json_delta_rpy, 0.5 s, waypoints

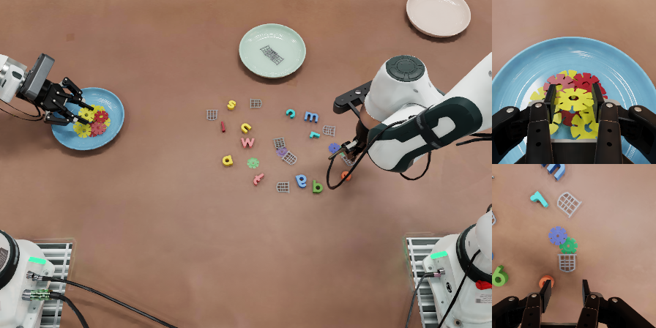R 278 -309 70, 0 0 -100, 47 -88 0, 44. L 415 414 46, -18 -76 -63, -98 21 2, 40. Camera -214 -5 1083, 42 -1 -91, -2 -100 0

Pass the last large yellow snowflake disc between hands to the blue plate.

{"right": {"position": {"x": 7.9, "y": 6.0, "z": -6.7}, "rotation": {"roll": -0.2, "pitch": -0.1, "yaw": 1.2}}, "left": {"position": {"x": 2.1, "y": -6.3, "z": -13.0}, "rotation": {"roll": -1.1, "pitch": -1.1, "yaw": -0.5}, "grip": 0.00}}
